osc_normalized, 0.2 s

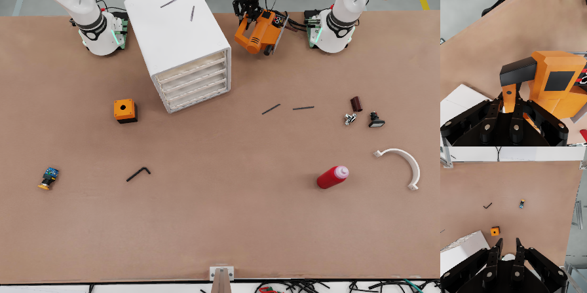R 528 -564 512, -8 1 -100, 0 -100 -1, 36. L -21 120 106, 33 -14 -93, 40 92 0, 27. Camera 868 15 1010, -34 -1 -94, 1 100 -1

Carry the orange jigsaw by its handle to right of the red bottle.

[0.000, 0.000, 0.000, 0.000, 0.000, 0.000, 0.23, 0.274, 0.031, 0.001, -0.006, -0.003, 0.025, 0.99]
